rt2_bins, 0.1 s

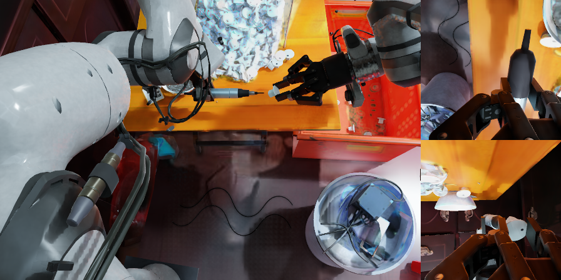R 508 -43 101, -25 88 -41, -97 -25 4, 29. L 492 133 91, 2 -17 -99, 99 13 0, 28. Camera 73 -1 810, 37 14 -92, 16 -98 -9

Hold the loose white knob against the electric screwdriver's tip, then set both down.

0 128 128 126 128 128 128 255 128 128 128 128 128 128 255
